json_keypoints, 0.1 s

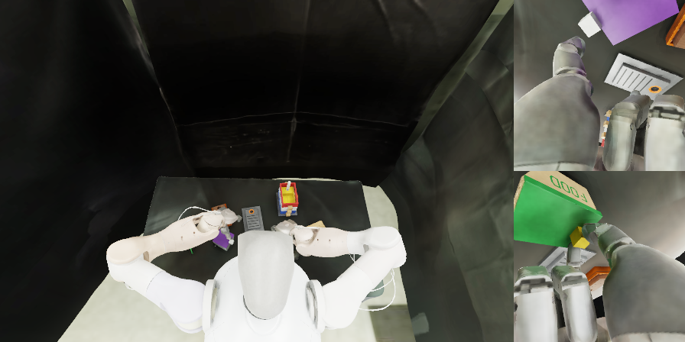R 341 -77 71, -6 24 -97, -97 -24 0, 13, tips -41 -86 196, -40 -106 195, -22 -78 97, -3 -80 91, 16 -85 80. L 375 140 118, -8 0 -100, 93 -35 -8, 87, tips -58 49 197, -57 151 197, -25 78 97, -3 80 93, 15 86 83. Camera -113 10 1352, 56 0 -83, 0 -100 -1
{"right": {"points": [349.0, -106.0, 187.5, 357.5, -72.6, 71.4, 325.2, -80.5, 71.5], "thumb": [-41.2, -85.9, 195.5], "index": [-40.0, -106.3, 194.8], "middle": [-21.8, -78.3, 97.4], "ring": [-2.6, -79.8, 90.8], "little": [15.7, -85.5, 80.3]}, "left": {"points": [384.9, 139.9, 237.4, 424.8, 120.6, 113.8, 325.3, 158.5, 121.9], "thumb": [-57.7, 49.3, 197.5], "index": [-56.6, 151.4, 197.4], "middle": [-24.7, 78.4, 97.3], "ring": [-2.9, 80.1, 93.3], "little": [15.0, 85.5, 83.0]}}

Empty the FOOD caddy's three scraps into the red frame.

{"right": {"points": [349.9, -106.2, 196.0, 352.4, -74.3, 79.9, 332.9, -79.0, 79.9], "thumb": [-41.2, -85.8, 195.6], "index": [-40.0, -106.2, 194.7]}, "left": {"points": [385.2, 139.8, 237.3, 426.2, 120.2, 113.5, 324.4, 159.0, 121.9], "index": [-56.5, 151.2, 197.4], "ring": [-2.8, 80.1, 93.4]}}
